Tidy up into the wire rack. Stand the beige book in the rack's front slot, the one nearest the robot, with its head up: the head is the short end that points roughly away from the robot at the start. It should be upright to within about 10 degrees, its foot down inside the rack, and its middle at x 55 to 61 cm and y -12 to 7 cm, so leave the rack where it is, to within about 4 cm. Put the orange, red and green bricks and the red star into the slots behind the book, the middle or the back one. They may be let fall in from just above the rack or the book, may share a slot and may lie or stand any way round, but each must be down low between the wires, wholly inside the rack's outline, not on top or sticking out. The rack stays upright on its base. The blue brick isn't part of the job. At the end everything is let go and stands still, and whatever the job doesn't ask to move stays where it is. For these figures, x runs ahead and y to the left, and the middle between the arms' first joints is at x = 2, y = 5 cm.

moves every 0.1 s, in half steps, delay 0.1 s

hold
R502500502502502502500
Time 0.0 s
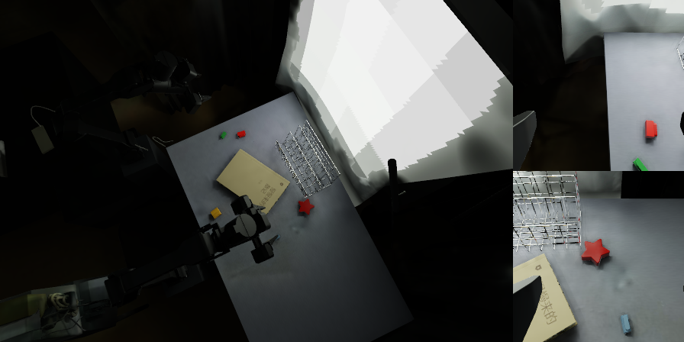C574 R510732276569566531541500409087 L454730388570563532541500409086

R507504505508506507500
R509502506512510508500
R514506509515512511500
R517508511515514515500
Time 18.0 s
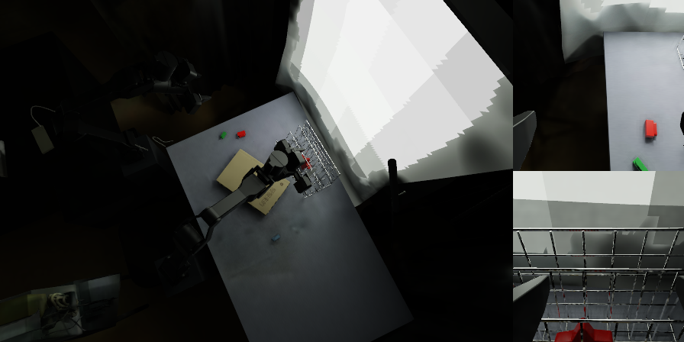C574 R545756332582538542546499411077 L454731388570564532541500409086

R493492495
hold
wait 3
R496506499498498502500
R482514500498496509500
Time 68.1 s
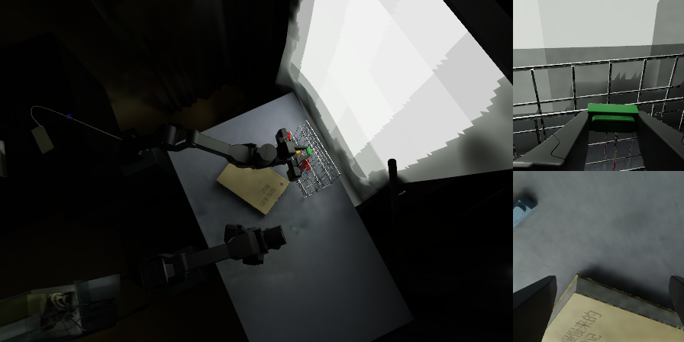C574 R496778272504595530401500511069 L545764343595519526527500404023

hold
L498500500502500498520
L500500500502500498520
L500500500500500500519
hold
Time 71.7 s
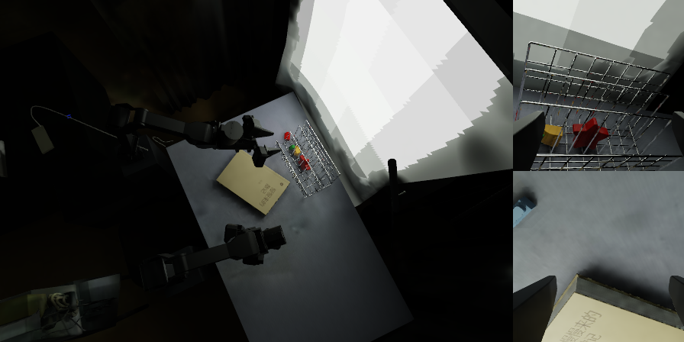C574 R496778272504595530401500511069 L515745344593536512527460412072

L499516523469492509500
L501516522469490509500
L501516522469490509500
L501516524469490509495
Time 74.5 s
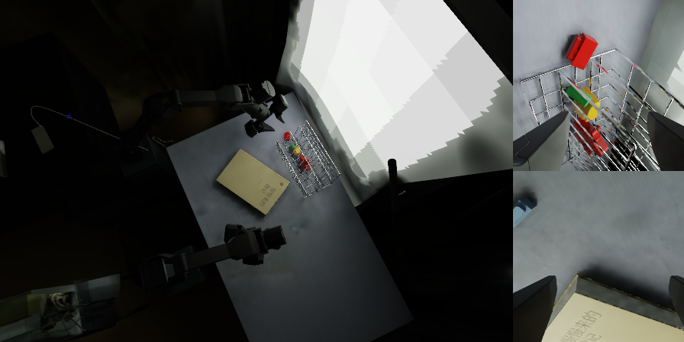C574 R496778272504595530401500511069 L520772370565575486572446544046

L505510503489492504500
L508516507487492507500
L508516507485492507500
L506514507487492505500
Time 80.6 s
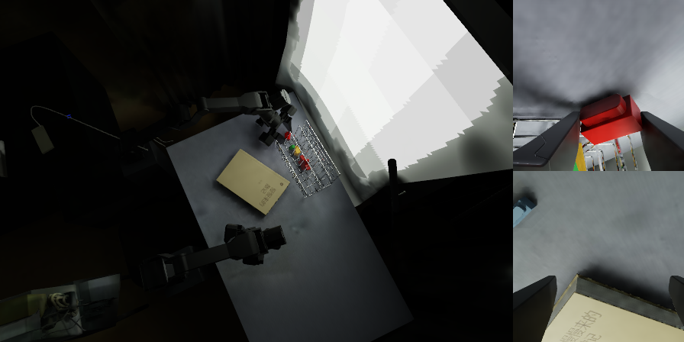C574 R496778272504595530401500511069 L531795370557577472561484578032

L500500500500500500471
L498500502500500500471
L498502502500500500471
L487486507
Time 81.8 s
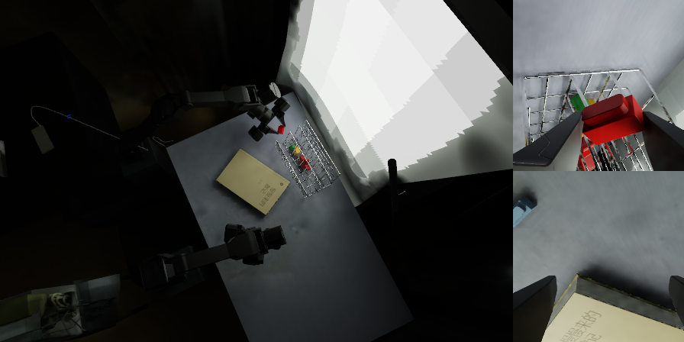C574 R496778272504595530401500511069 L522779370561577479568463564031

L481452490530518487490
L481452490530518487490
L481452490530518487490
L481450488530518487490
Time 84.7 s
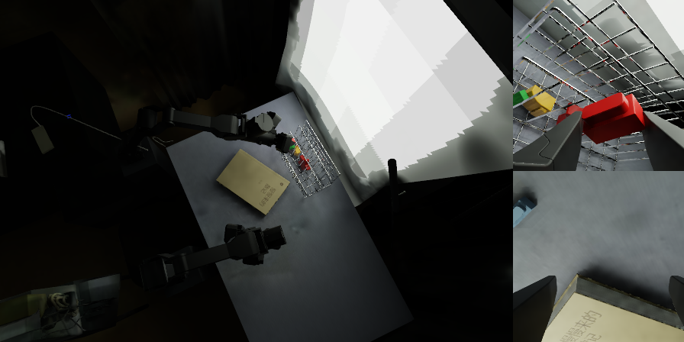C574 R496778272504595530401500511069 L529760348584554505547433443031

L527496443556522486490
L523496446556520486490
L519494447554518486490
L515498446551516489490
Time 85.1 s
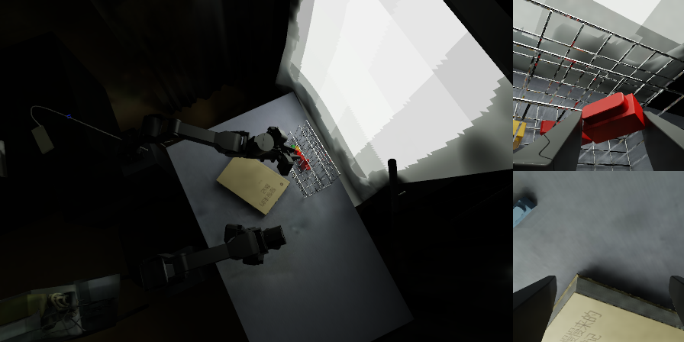C574 R496778272504595530401500511069 L534759337590543510530457415031

L512496448547514490490
L508496453543510489490
L505494458537508490490
L505498464531506493490
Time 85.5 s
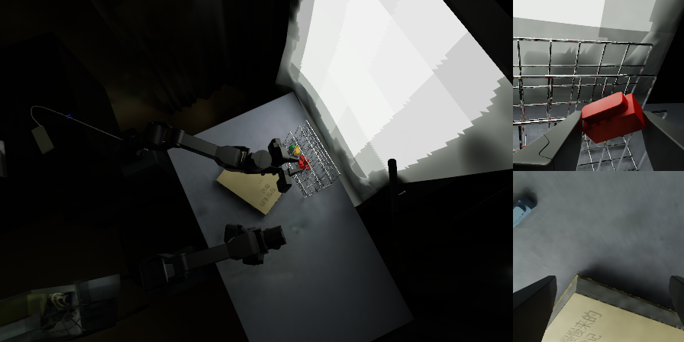C574 R496778272504595530401500511069 L537758327594532512518484403031

L502500473526504497490
L500500482520502496490
L499498488512502497490
L501498496
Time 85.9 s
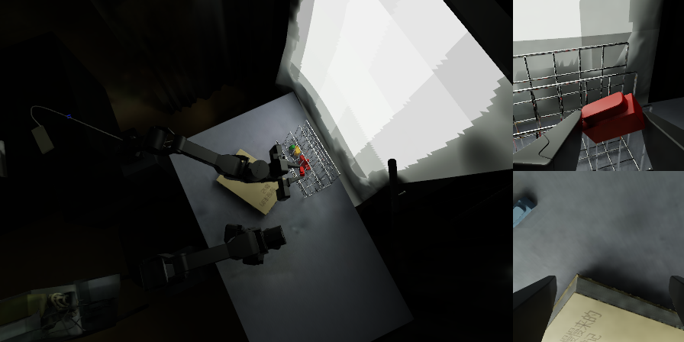C574 R496778272504595530401500511069 L537758322595527514514499401031

hold
hold
hold
hold
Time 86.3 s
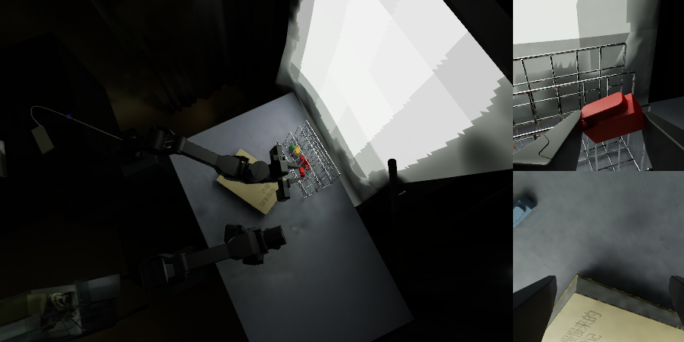C574 R496778272504595530401500511069 L537758321595527514514501401031

L509504504500498498490
L521506510
L524506509500496498490
L525506511
L515502503500498498490
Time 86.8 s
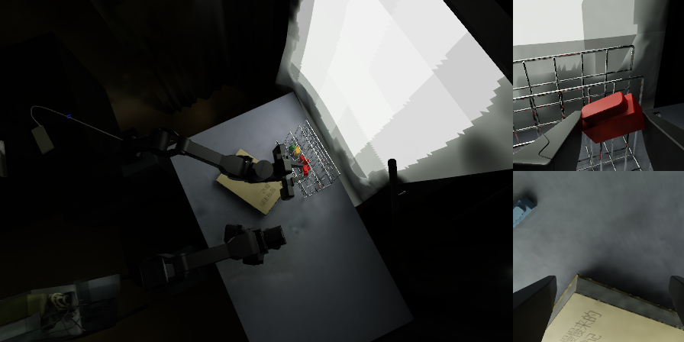C574 R496778272504595530401500511069 L541759323595526516516500401031

L513502505
L516504507502498498490
L515506505
L514506507500498498490
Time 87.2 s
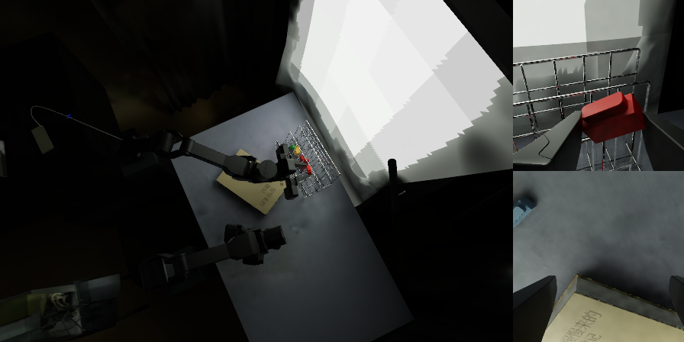C574 R496778272504595530401500511069 L544760324595525517518500402031

L513502503
L513502505
L513502503502498498490
L511502506
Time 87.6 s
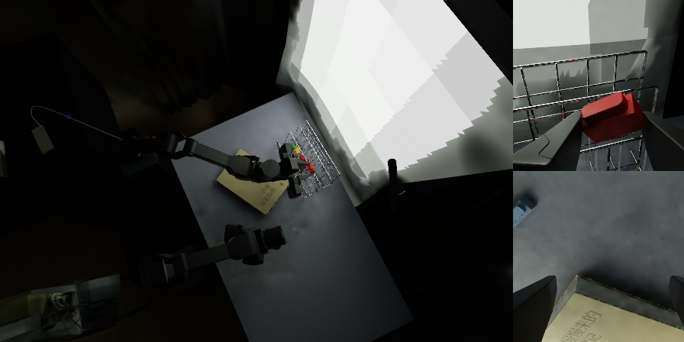C574 R496778272504595530401500511069 L546761326596523518519500402031

L509502502
L507504505
L507500505
L507504505
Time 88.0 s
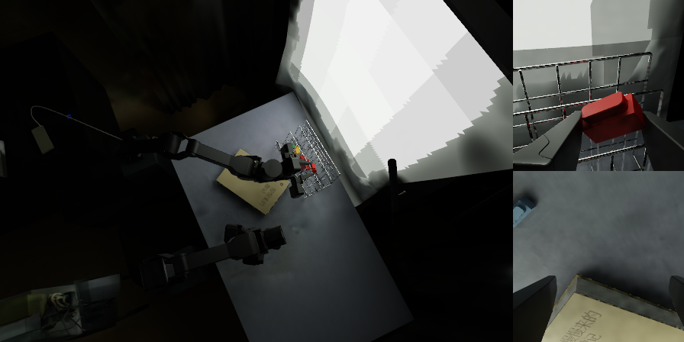C574 R496778272504595530401500511069 L548762327595523519520500402031

L509502502
L509502504
L507502505
L507504503
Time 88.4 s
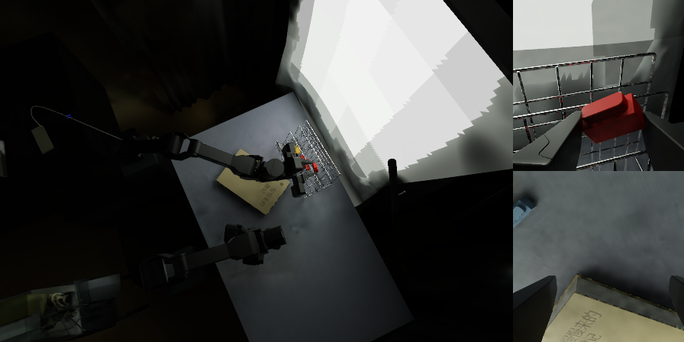C574 R496778272504595530401500511069 L550762327595523519520500402031

L507504505
L509502504
L509502506
L505500503
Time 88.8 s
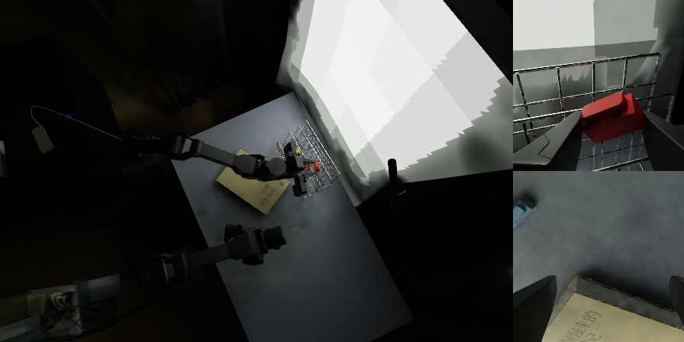C574 R496778272504595530401500511069 L551763328595523519520500402031

hold
hold
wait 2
L500500498500500500520
L500498500500498500520
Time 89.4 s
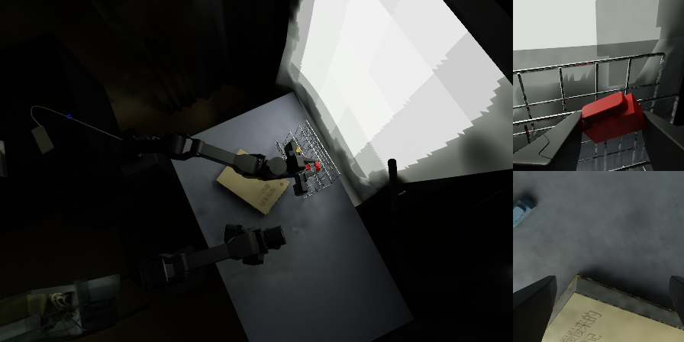C574 R496778272504595530401500511069 L552763329595523519520500402031

L500500500500498500519
hold
hold
hold
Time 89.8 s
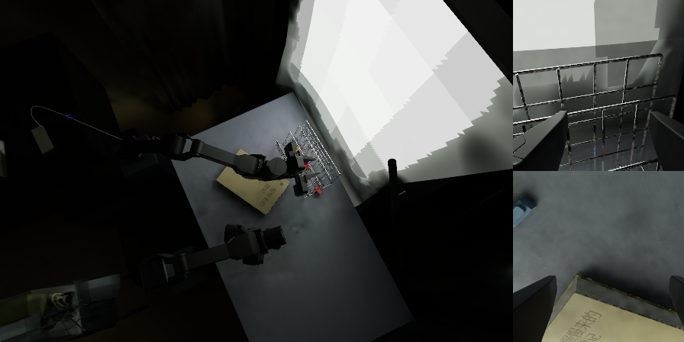C574 R496778272504595530401500511069 L552763328595523519520500402048

hold
hold
L485486497500502500506
L468474495500504500506
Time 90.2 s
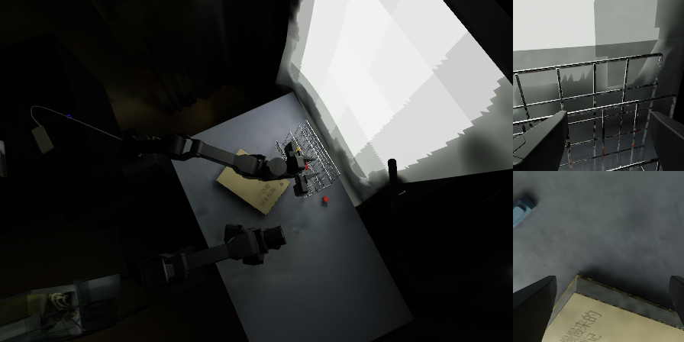C574 R496778272504595530401500511069 L551763328595523519520500402049

L444456487500504500513
L432444486500506500510
L423438484500506500515
L421438486500506500508
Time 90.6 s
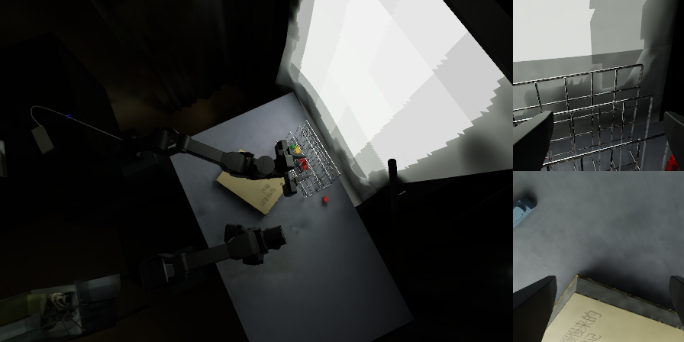C574 R496778272504595530401500511069 L540753326596523516516500401066

L421440484500506500515
L425440483498508500508
L438452489500506500510
L451462490500506502500
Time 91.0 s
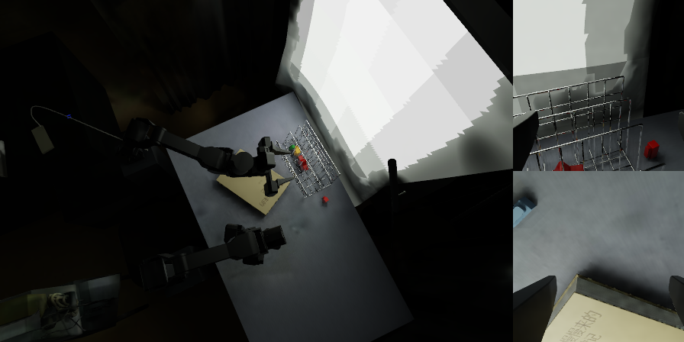C574 R496778272504595530401500511069 L525741322597523512512500401083

L474480495
L491496498
hold
hold
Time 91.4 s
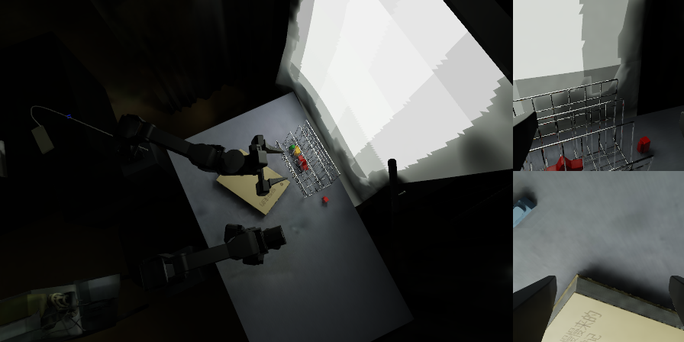C574 R496778272504595530401500511069 L521736322597523510510500401085

hold
L501506506
L503516512497498507500
L503528526493494514500
L504540538490492519500
L502552549485490524500
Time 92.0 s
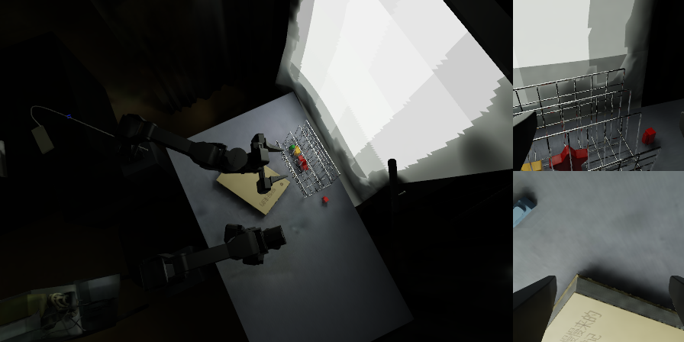C574 R496778272504595530401500511069 L521740325595529512513498401085

L496562556482488530500
L488568568479484535500
L479570574475480538500
L470574578474476540500
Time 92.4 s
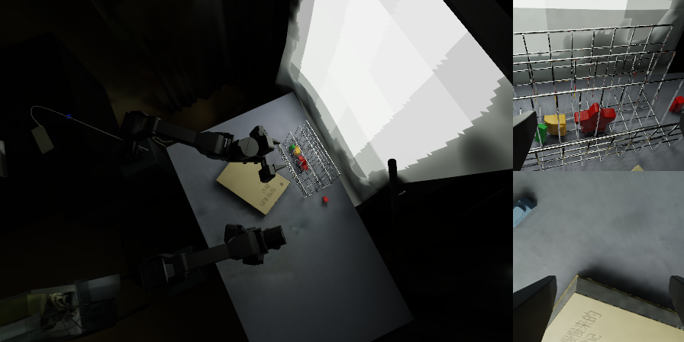C574 R496778272504595530401500511069 L519753337585551515524489404085

L460572580470472541500
L448570581468468544500
L436562575468466544500
L430554572470464541500
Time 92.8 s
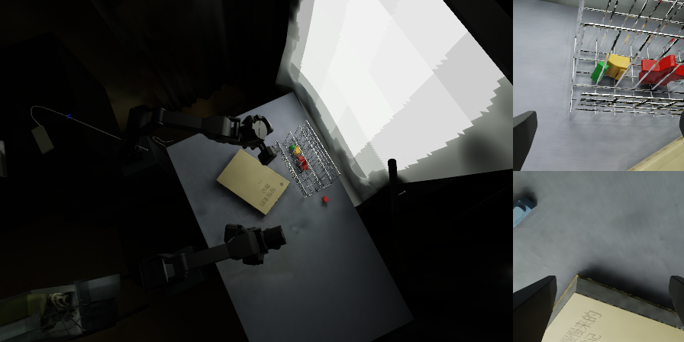C574 R496778272504595530401500511069 L510766353562576517548480414085

L425548563471462539500
L424540555471462537500
L424530547473462534500
L430522537478464531500
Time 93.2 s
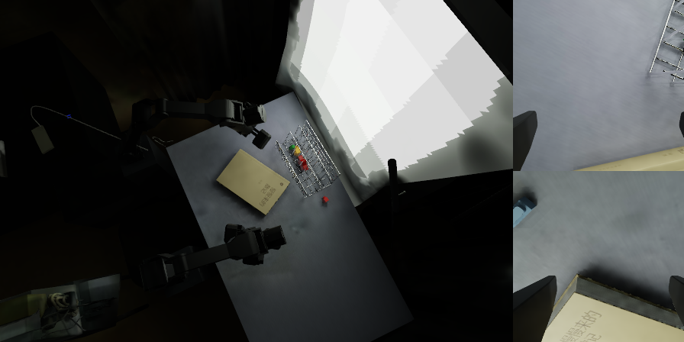C574 R496778272504595530401500511069 L495775365535593513574481435085

L439516529482468528500
L449508521484474522500
L462506514489482517500
L479502507494490509500
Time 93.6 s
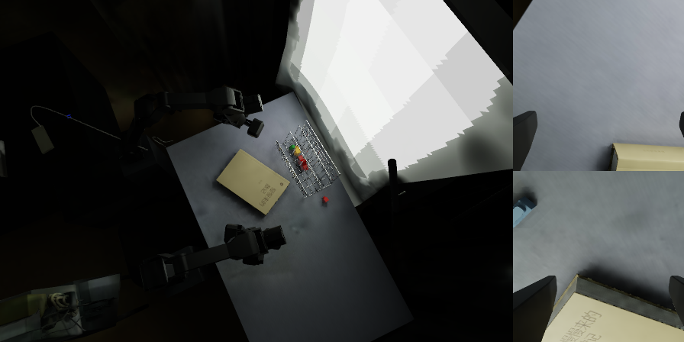C574 R496778272504595530401500511069 L483777371516599507588489454085

L492500502497496505500
hold
hold
hold
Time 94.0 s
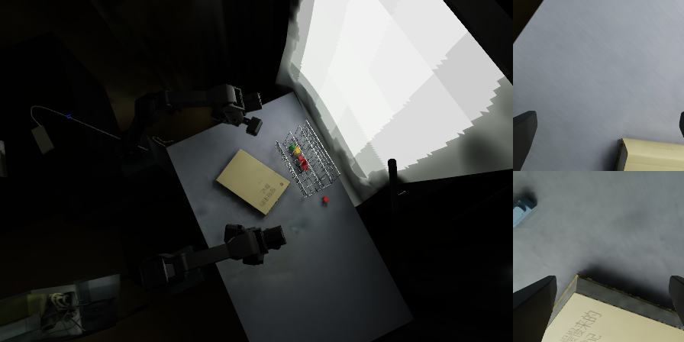C574 R496778272504595530401500511069 L482777371512599505590491457085

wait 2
R502500500
R507500503501496496500
R516504507502490491500
R522508510501484487500
R529508512502478481500
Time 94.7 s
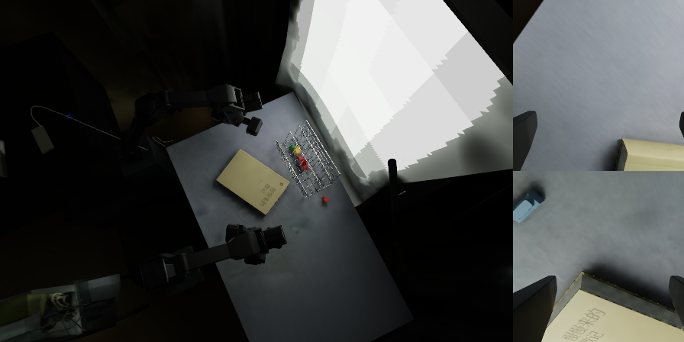C574 R498779273506595531400504507069 L482777371512599505590491457085

R538510514502474479500
R545510517501470475500
R549508518500468471500
R553508519501466465500
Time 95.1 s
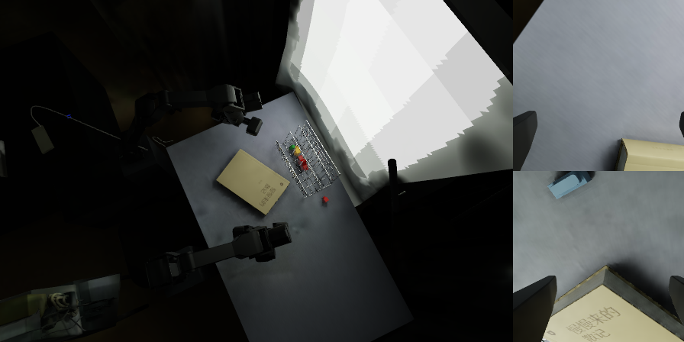C574 R506781276515593534403519489069 L482777371512599505590491457085

R556510521498462464500
R558510522496460462500
R560508524495458458500
R562504524494456454500
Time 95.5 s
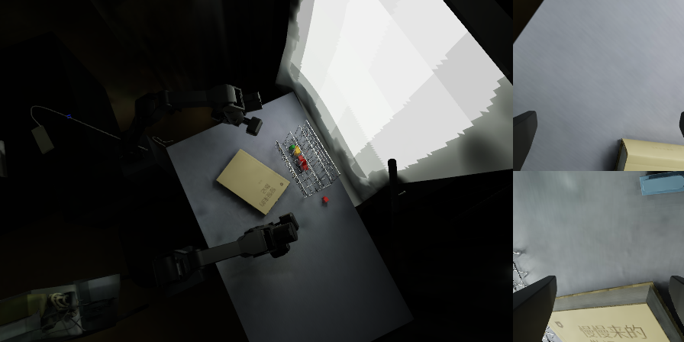C574 R518783280528588540417543464069 L482777371512599505590491457085

R560506522492456453500
R558504522488456452500
R559502520485458448500
R558498520484460446500
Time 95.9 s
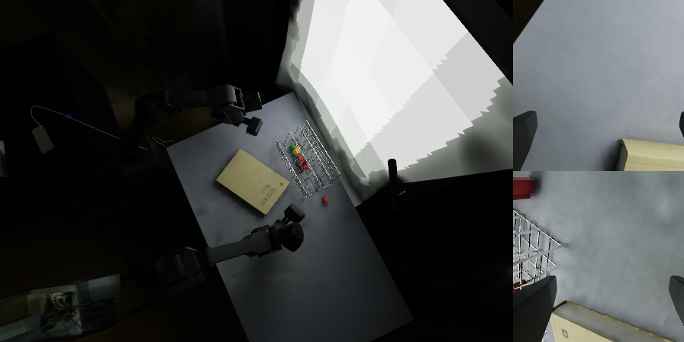C574 R530784285542578546450562440069 L482777371512599505590491457085

R554498521482460446500
R551496520480462447500
R547496519480464447500
R545492517480466445500
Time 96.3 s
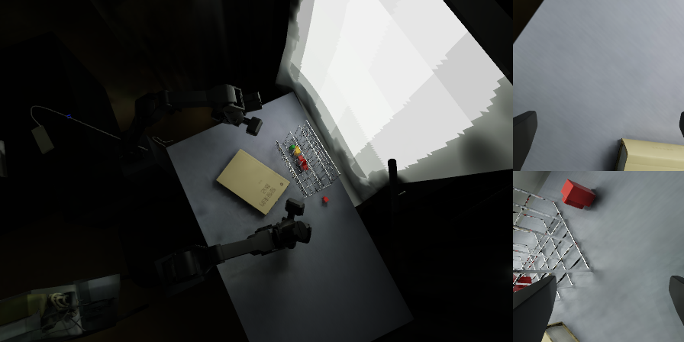C574 R541784289554566552494565425069 L482777371512599505590491457085

R540492514479470447500
R535492513477472448500
R531492512477476450500
R525492511478478454500
